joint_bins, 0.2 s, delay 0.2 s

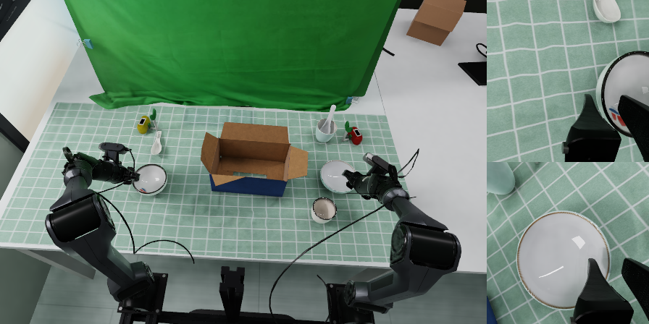R joints -8 93 -46 3 21 22, 353 -344 56, 45 -4 -89, -49 -85 -21, 33. L joints 33 97 -56 -36 47 63, 329 401 65, 37 -23 -90, -17 -97 18, 34. Camera -121 29 938, 52 1 -85, 6 -100 3

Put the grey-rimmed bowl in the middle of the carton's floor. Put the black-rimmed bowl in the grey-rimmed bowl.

128 129 128 128 127 128 86 128 129 128 127 127 129 88
